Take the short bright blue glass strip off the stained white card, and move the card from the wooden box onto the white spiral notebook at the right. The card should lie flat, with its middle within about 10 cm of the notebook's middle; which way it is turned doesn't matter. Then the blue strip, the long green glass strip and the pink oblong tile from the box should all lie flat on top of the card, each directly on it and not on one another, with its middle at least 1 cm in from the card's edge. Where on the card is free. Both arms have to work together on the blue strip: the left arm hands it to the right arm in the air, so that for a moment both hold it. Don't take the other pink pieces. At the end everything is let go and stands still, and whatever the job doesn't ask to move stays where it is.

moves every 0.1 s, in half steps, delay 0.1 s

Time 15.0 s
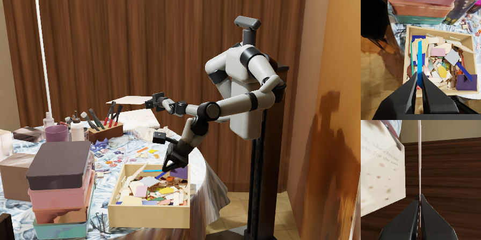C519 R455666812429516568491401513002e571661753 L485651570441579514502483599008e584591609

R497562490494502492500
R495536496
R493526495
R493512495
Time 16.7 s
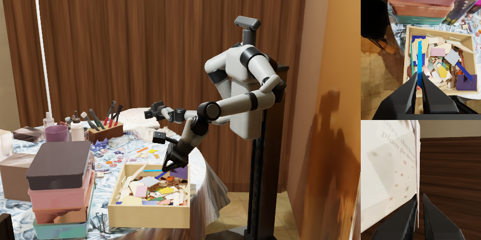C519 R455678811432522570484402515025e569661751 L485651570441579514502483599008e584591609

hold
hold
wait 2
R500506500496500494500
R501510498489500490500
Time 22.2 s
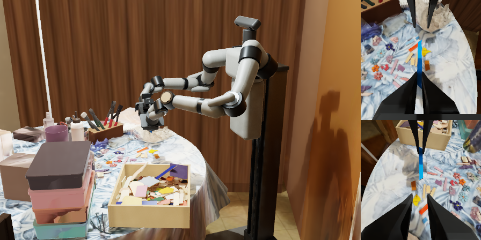C519 R461665722516565425402501480027e535632800 L466664697486577563598500522008e552609628

R505496444503498503500
R506496447
R503496461
R501500473
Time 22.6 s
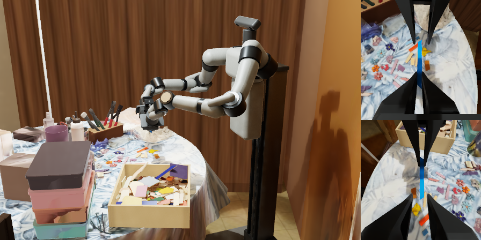C519 R462665712517566427402501478027e531632798 L466664697486577563598500522008e552609628

R505500474
R501500485500500500495
R498498493499500502495
R498498499499500502492
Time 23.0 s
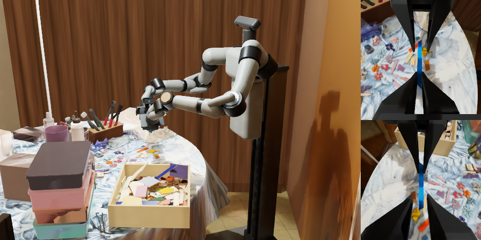C519 R463665709517566427402501478024e530633796 L466664697486577563598500522008e552609628

R498500499500500500492
R501500498500500500492
R500500500500500500493
R500502500500500500495
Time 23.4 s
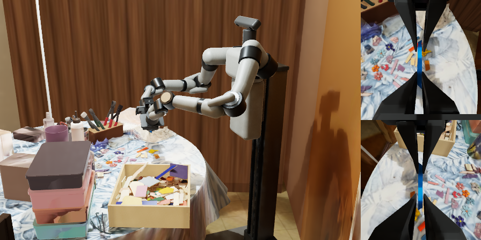C519 R463665709516566427402500478012e530632796 L466664697486577563598500522008e552609628

R501502498500500500495
R501500498500500500495
R501500498500500500495
R501500498500500500495
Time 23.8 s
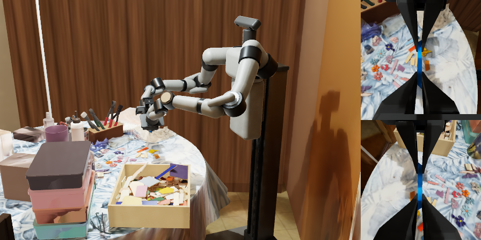C519 R463665709516566427402500479007e530632796 L466664697486577563598500522008e552609628

R501500498500500500506
hold
hold
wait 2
L500498500500500500523
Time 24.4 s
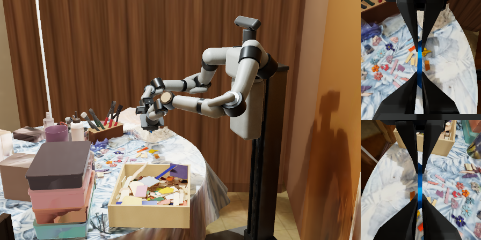C519 R463665709516567427402500479007e530633796 L466664697486577563598500522008e552609628

L500498500500500500523
L500498500500500500516
hold
hold
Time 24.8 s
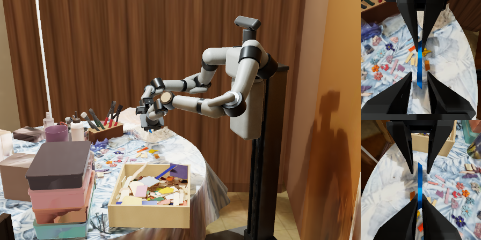C519 R463665709516567427402500479007e530633796 L466664697486577563598500522030e552609628

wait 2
R498500518 L503488486
R493500538 L506478472
R482504579499510497500 L510470429497492497500
R482514610500520494500 L507460396496482492500
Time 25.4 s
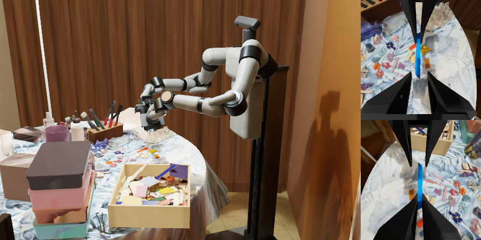C519 R461663713514566426402498480007e532632798 L466662694486577562597500522030e553607626

R480526637504530489500 L502468363491468488500
R485530641503532486500 L504478353488460485500
R486528646504536489500 L507484351488456485494
R488526646503538491500 L505484349489456490494
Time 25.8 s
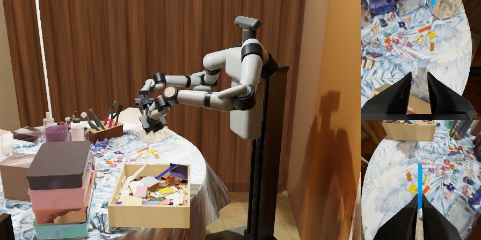C519 R455664738501567426400502500007e541632804 L467657669480582554590494543029e560599619

R495524645501538490500 L505488349488454492492
R496522647501540492500e550500516 L509492346489452490500
R496520647500542494500e546498514 L511496345489452490500
R496520647502542494500 L514496343489450490500
